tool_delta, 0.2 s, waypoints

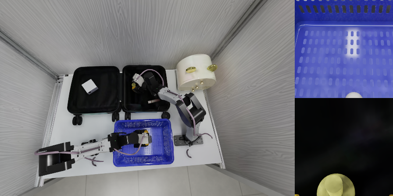R -55 824 355, -71 60 38, 46 -2 89, 58. L 30 821 -18, 79 61 7, 9 0 -100, 44. Camera 881, 3 96 29, 100 -4 0

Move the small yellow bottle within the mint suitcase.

R501495512504506504499 L501506513495502498499
